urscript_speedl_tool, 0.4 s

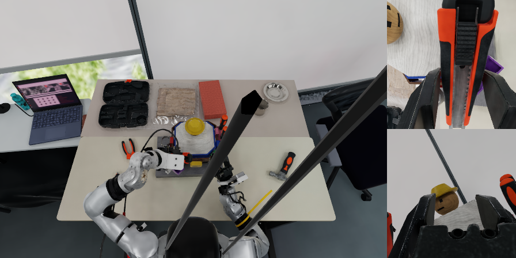R 90 740 318, -27 -55 79, 73 42 55, 42. L -64 736 304, 52 76 40, -6 50 -86, 35. Camera 981, 0 87 49, 100 0 0

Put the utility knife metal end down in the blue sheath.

speedl(in_tool([-0.009, -0.134, 0.026, -0.17, 0.08, 0.43]), a=5) # right
rq_move(123) # right
speedl(in_tool([0.059, -0.057, -0.008, 0.21, 0.04, -0.28]), a=5) # left
rq_move(255) # left
